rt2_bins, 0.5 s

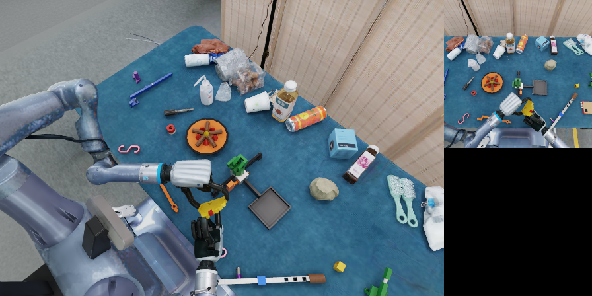R 266 -75 159, 46 44 77, 67 40 -63, 72, tips -11 85 132, -22 144 145, -24 79 88, -41 80 79, -57 82 66. L 293 -61 156, -10 -78 -62, 73 -48 49, 79, tips 4 83 138, 18 149 151, 19 78 80, 37 82 73, 54 83 64. Camera 181 -221 850, 32 34 -89, 73 -68 0

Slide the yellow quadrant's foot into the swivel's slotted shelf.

0 128 128 128 128 128 128 41 128 128 128 128 128 128 128 128 128 128 128 128 128 128 128 128 128 128 128 128 128 162 128 128 128 128 128 128 128 128 128 128 128 128 128 128 128
